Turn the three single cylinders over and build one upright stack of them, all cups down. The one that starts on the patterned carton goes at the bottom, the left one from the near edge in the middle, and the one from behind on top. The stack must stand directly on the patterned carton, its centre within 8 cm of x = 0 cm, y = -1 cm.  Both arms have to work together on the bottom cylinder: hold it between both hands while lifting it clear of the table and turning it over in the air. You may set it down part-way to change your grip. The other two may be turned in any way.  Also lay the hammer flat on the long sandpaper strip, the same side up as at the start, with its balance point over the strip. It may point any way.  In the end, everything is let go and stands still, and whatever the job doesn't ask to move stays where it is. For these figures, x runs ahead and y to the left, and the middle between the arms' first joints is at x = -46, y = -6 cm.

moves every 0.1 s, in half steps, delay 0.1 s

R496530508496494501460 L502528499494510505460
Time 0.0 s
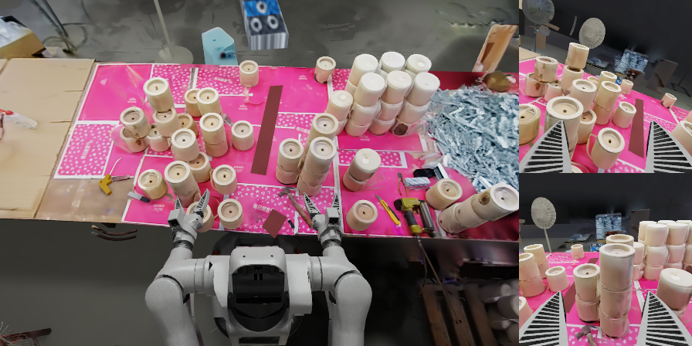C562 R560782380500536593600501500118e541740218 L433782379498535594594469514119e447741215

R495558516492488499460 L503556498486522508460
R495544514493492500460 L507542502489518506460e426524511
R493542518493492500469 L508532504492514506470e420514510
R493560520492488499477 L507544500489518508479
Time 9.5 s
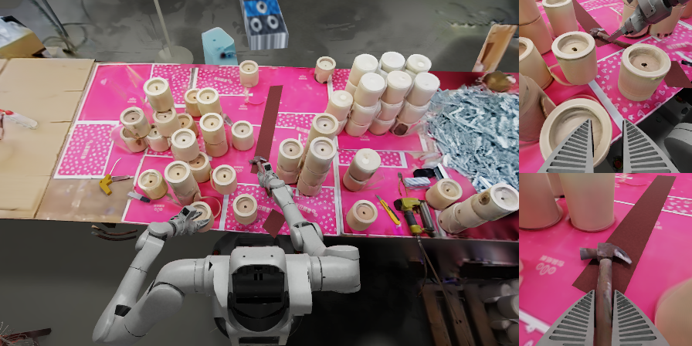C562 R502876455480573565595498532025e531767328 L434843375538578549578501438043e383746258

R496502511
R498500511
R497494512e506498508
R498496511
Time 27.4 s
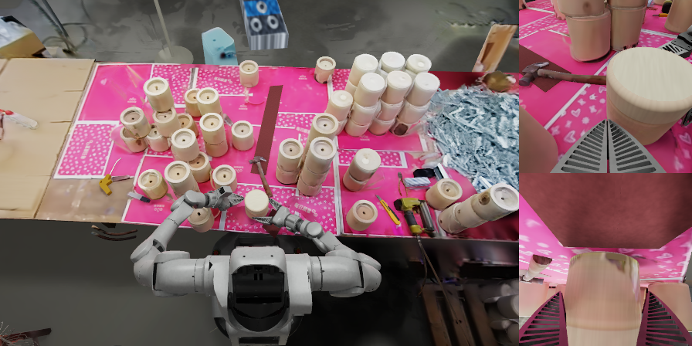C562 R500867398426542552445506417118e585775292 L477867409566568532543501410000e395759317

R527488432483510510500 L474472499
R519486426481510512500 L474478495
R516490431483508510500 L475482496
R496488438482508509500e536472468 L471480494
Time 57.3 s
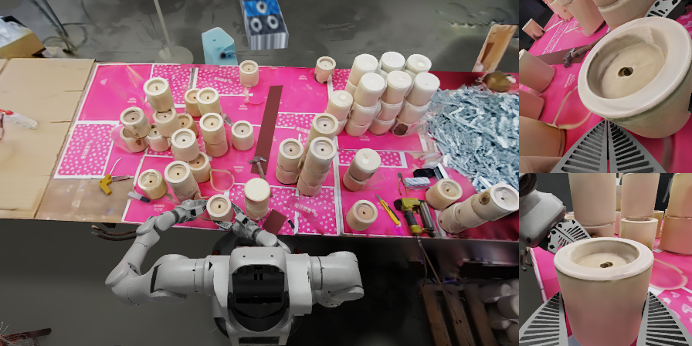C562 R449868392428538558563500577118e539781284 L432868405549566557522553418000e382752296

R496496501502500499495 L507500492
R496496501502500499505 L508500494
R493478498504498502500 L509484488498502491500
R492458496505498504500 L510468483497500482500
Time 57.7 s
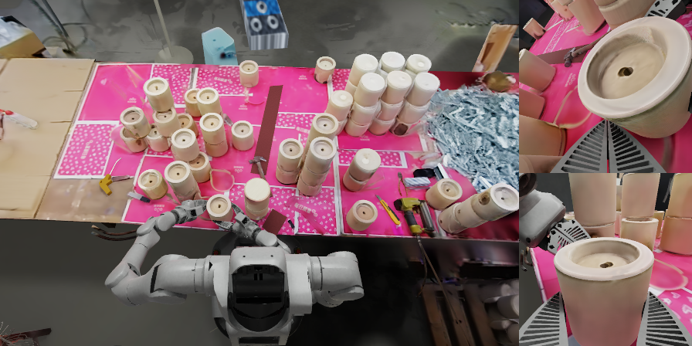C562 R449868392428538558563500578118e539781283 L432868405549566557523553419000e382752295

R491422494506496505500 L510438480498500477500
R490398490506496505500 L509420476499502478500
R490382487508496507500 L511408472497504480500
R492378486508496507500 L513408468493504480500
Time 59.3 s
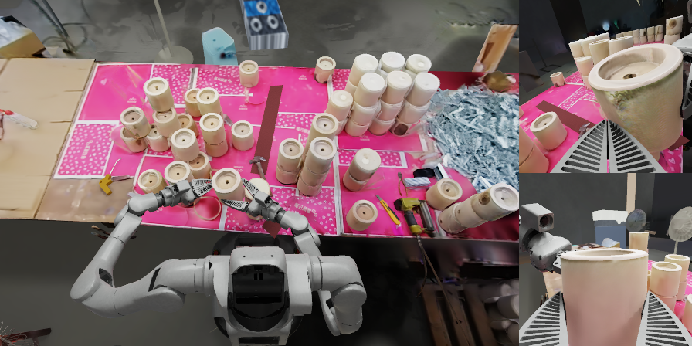C562 R468794391420521556557500582117e557778261 L453800401579537549544520413000e371730285

R557464513 L575464507494506485500
R557470513505498504500 L572466509496506485500
R553478511505498504500 L569476509495506486500
R544482509505498504500 L560478507496504488500
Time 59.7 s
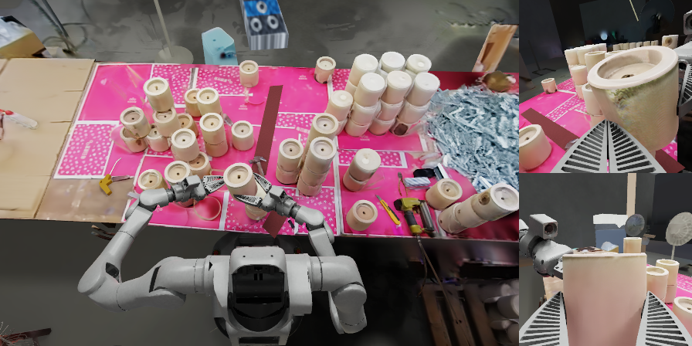C562 R481789394419519555556500583117e562778263 L466796403583532545543512411000e373734289

R533484508 L549478506497504490500
R524488505 L540482503498504491500
R518488504504498502500 L534484502496504491500
R514490502 L532488499496504491500
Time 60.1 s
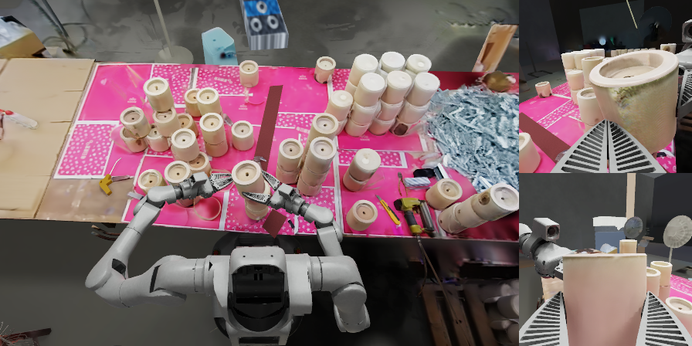C562 R489787396418517555556500583117e565778264 L474794405586529543543507410000e374739293

R511490502504498505500 L526488498496504491500
R507490500 L523488498497504492500
R504490499 L520490497497504492500
R504490499 L520490497497502492500e510518503
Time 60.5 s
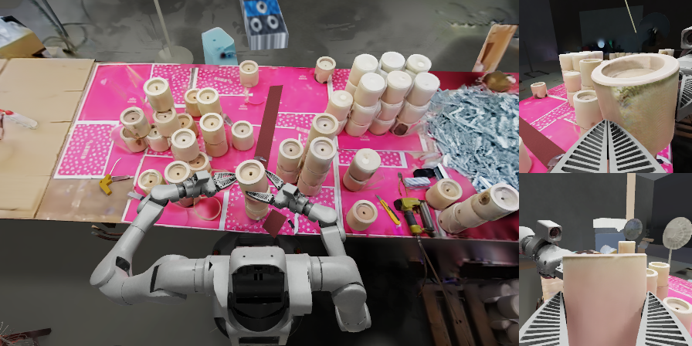C562 R492787397418516555556500583117e566778265 L478794405587527541542503409000e376741295

R504490499 L519490496497502492500
R503490498504496502500 L519490496498504494500
R500490497 L516492495499504496500
R496492498 L514492495
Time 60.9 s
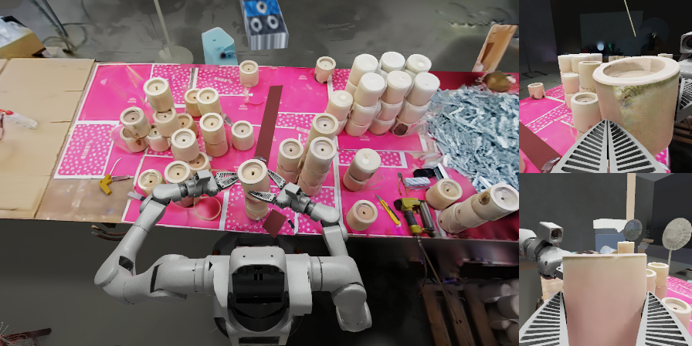C562 R494787398418515555555499583117e566778265 L480794406588525540541500409000e377744296

R492492496 L510492493
R492492496 L510492493
R492492496 L510492493
R492492496 L510492493
R492492496 L510492493
R492492496 L510492493
R492490496 L510492493
R492492496518496491500 L510492493
R492492496536494481500 L510492493
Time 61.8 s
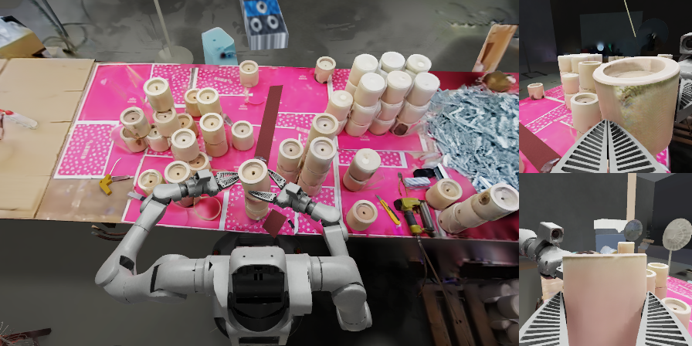C562 R494787398418515555555497583117e567778266 L480794406588525540541500409000e377744296

R492492493561488465500 L508494491
R492492493577486453500 L508494491
R492494493582484446500 L508494491
R491494494582484446500 L510494493
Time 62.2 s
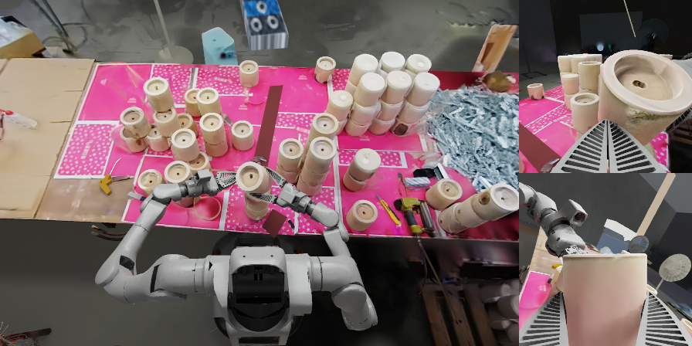C562 R495787398418515555541448575117e571777267 L480794406588525540541500409000e377744296

R491492494582484449500 L510494493
R490492493582482449500 L508494491
R491492492582482449500 L508492491
R490494490581482447500 L508492491
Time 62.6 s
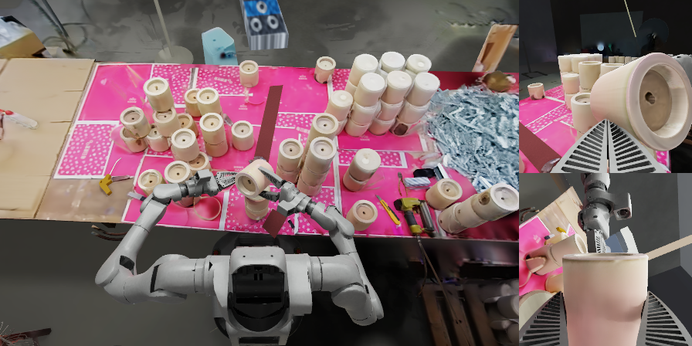C562 R495787399418514556506406533117e576777271 L480794406588525540541500409000e377744296

R489496488581482447500 L508492491
R489496488577484450500 L510490493
R490498490549488469500 L510490493
R500500500500500500505 L511486492
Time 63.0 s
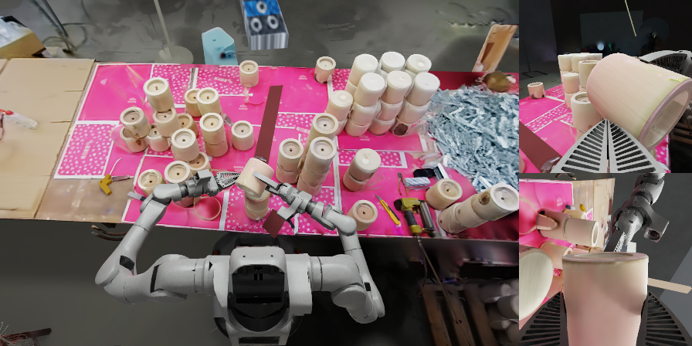C562 R496787400418514556476404488115e578777273 L480795406588525540541500409000e377744296

R500500500500500500500 L511486492
R500502497 L511488492
R501502494 L510488493
R500502493 L510488493
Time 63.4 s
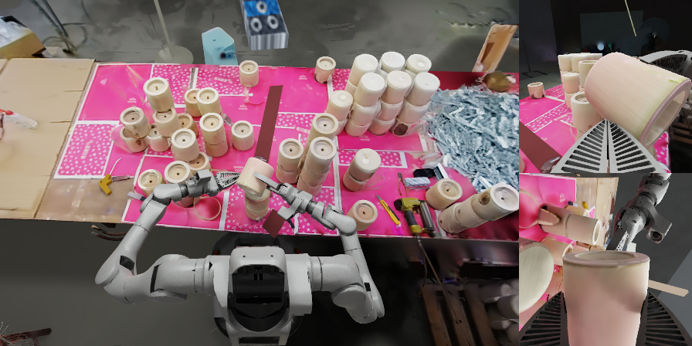C562 R496787400419513557475404486115e578777273 L480795406588525540541500409000e377744296

R501502492 L510488493
R501502492 L508490494
R501504492 L506490495
R500504490 L506492495
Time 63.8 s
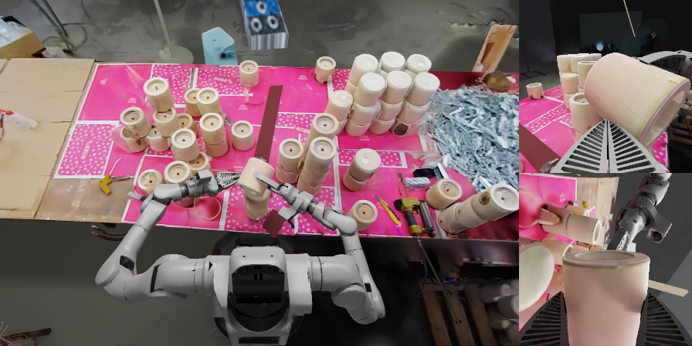C562 R497786400419513557475404486115e578777273 L481794405588525539541500409000e378744296

R498502491 L505492496
R497502492 L503492498
R497502492 L503494498
R497502492 L503494498
R494502495499490498500 L502494499
R491502494498482497500 L502494499
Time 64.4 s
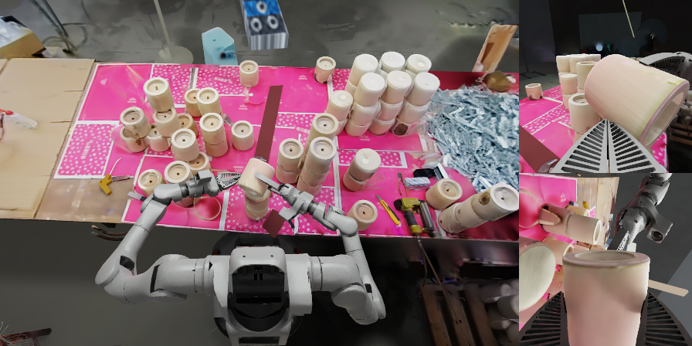C562 R497787399418513556475404486115e579777273 L481794405589525539540500408000e378744296

R490502493495480496500 L503494500
R487504492495478496500 L503494500
R487504490508482491500 L502494499
R490502490522488486500 L503494498
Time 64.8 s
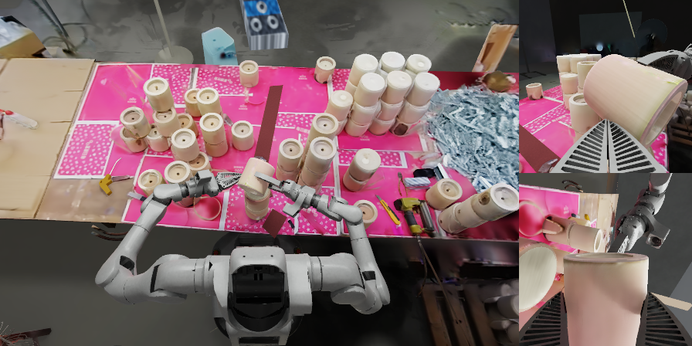C562 R497787400413516547474405485115e584776283 L481794405589525539541500409000e378744296

R489502488537490480500 L503492498
R493502490549488476500 L505492496
R493500490552486473500 L506492495
R493502490554488472500 L505494496
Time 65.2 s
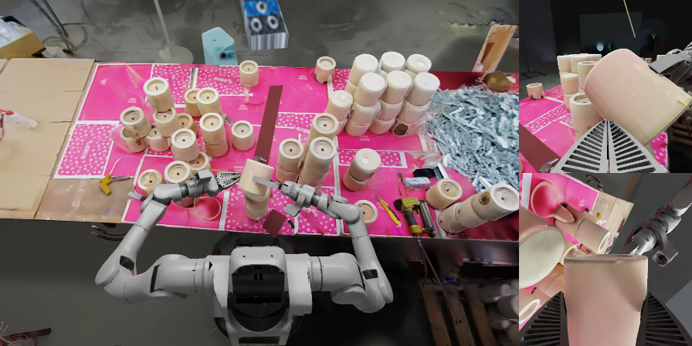C562 R497787400412517545462418457115e587774283 L481794405588525540541500409000e377744296

R493502490554488472500 L505494496
R493502490554488472500 L505494494
R496502491554488472500 L506494495
R494502489554488472500 L506494495
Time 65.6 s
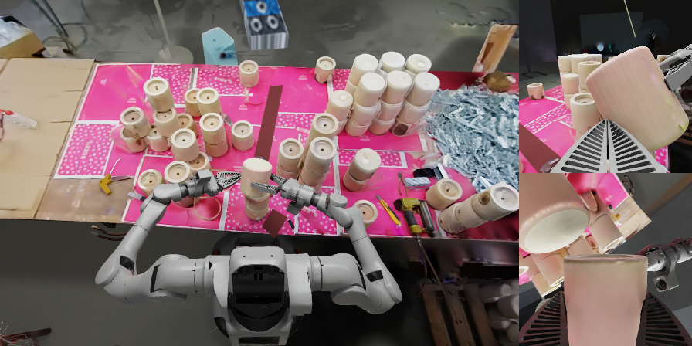C562 R497786400412517545453451427115e592771280 L481794406588525540541500409000e377744296

R496504491554488472500 L505494494
R494506492554488472500 L506494495
R494506492540490480500 L506494495
R496506491525492486500 L507494492
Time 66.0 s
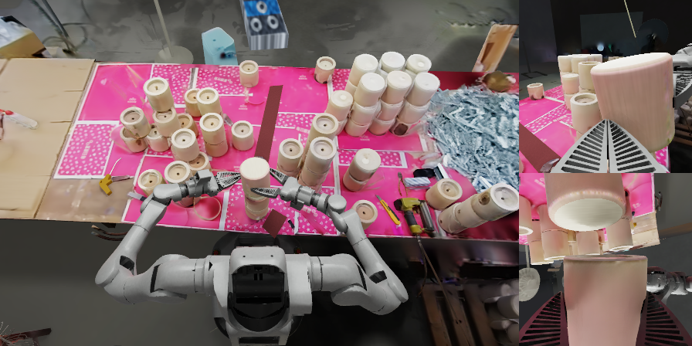C562 R497786400412516545453491412115e596769279 L480794406588525540541500409000e377744296

R497504492512496493500 L510490493
R497504492 L506492495
R495506494 L506494495
R495506494 L506494495
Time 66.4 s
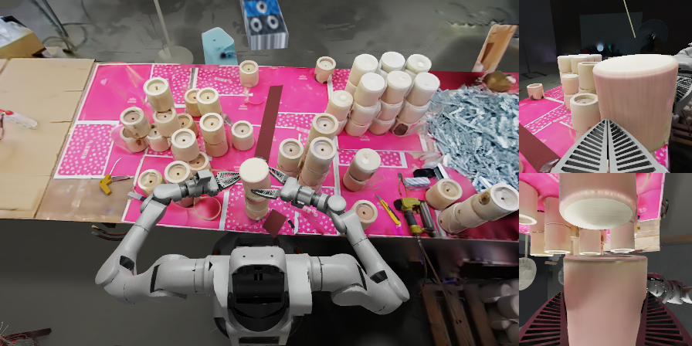C562 R497786400412516545454500411115e596768278 L481794406588525540541500409000e378745296

R495506494 L505494494
R494506492 L505494494
R495506494 L506494495
R495506494 L506494495
R500530497504498505500 L508510501
R504550502507498510500 L511522504
R501542502506498508500 L509516506
R498532501505498506500 L508510504
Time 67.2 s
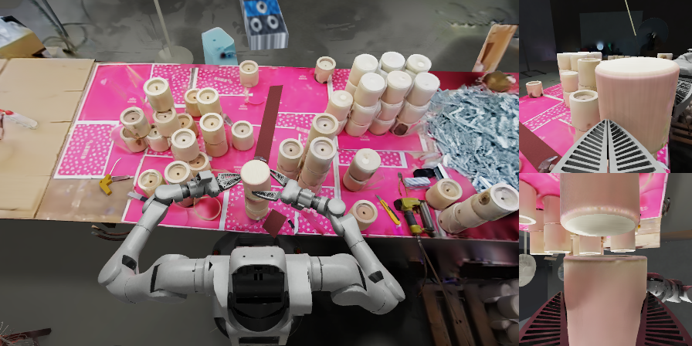C562 R498791401412511545454500411115e593770278 L481798406588525540541499409000e379746297

R496534498505498506500 L507516500
R496534495505498506500 L507518500
R495526496505498506500 L507514500
R495518496 L504506499
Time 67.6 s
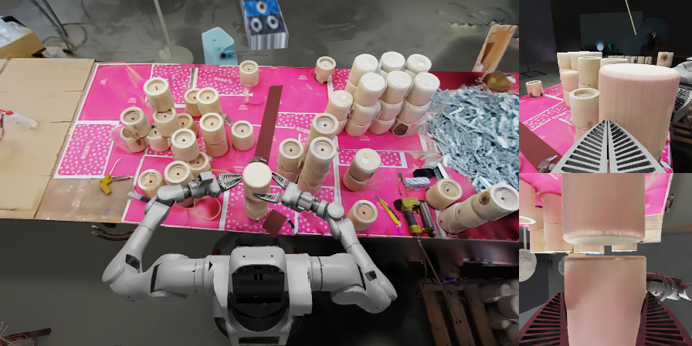C562 R498797401411505546454501411115e588773279 L482801407588524540541500409000e380749298

R494514495 L503508498
R492514493 L505510496
R492516493e509496506 L505512496
R492510493e512494506 L504508495
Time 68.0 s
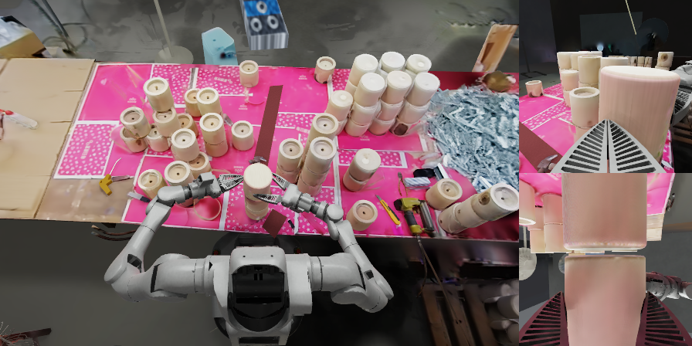C562 R498799402411504546454501411115e586774280 L482803408589524540541500409000e381750299

R494508492 L505506494
R492510493 L505508496
R492510493 L505510496
R492510493 L504508495
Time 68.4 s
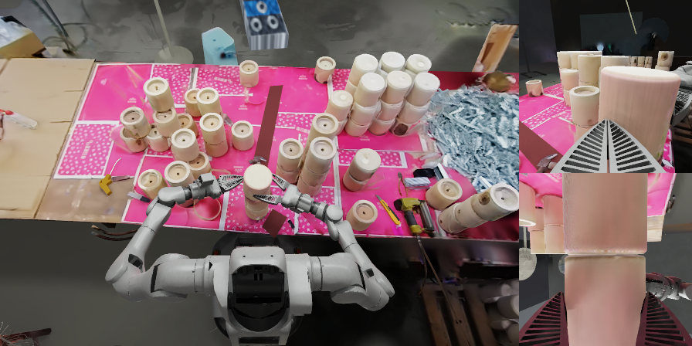C562 R499801402411504546454501411115e587774281 L482804408589524540541500409000e382751299

R493510490 L504508495
R493508490e507496502 L505506494
R493508490e508496501 L505506494
R493508490 L505504494
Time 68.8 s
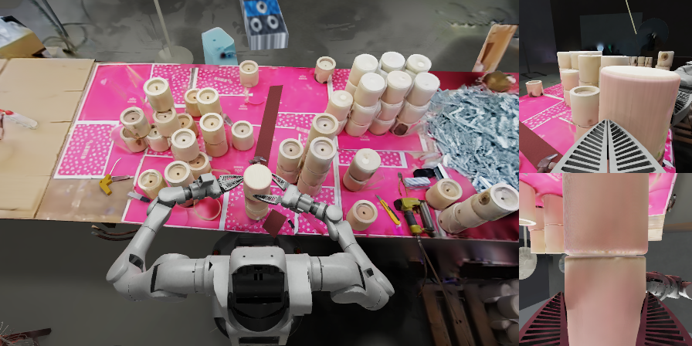C562 R498801402411503546454502411115e587774281 L482805408589524540541500409000e382751299

R493508490 L505504494
R493508490 L504504495
R493508490 L504504495
R493508490 L505504494
R497504492499498498514 L499500498
R501502492499498498505 L494496502
R514502485 L486496505
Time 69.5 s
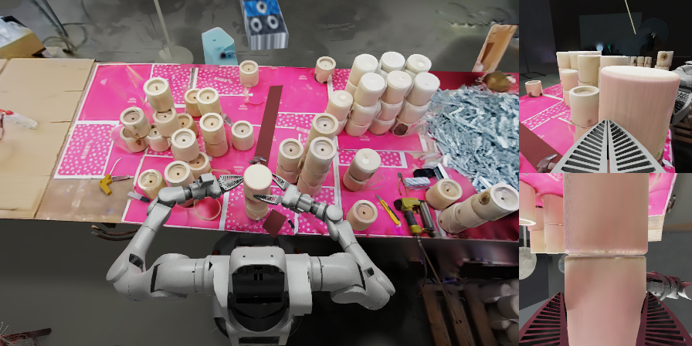C562 R498801402411503545455502411116e588773281 L482805407589524539540500408000e382751300

R526506481 L475498514
R540502470 L455494516
R554498462 L436488518
R553500461e548466477 L435490516500498500540
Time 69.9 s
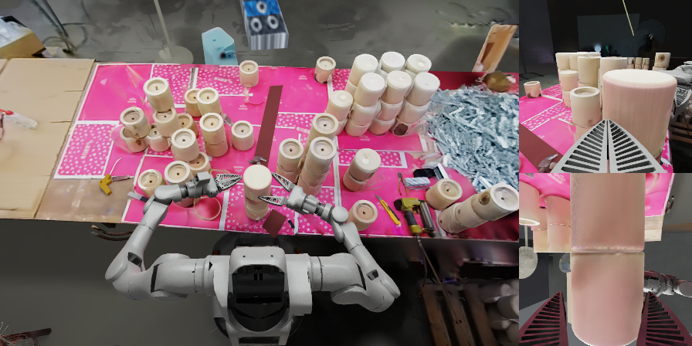C562 R505799399411503546454502411118e592771279 L477803408590523538539500408000e381749300

R544502462e545466484 L444494515500498503540
R537504470 L451494514500496503540
R529504476 L458494511500496500540
R514506482 L473502508498498501540
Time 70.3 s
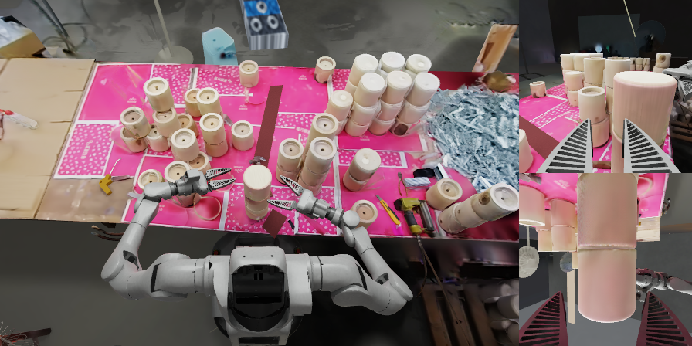C562 R514798394411503546454502411118e599766275 L468800410589523538539500408054e380747301

R512506483 L478504507498498501540
R516504485e523480500 L476500508500498503540
R516506485e526478501 L477498510501498502528
R513508488 L479498508500498500512
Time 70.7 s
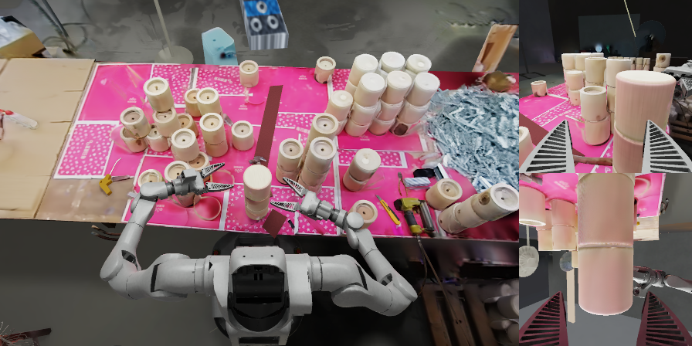C562 R517797392411503545455502411118e601763274 L465800410589523538539500408113e379746301

R509508488 L480498510
R509508488 L482498509
R512504489 L482498509
R512504489e517484502 L482498509
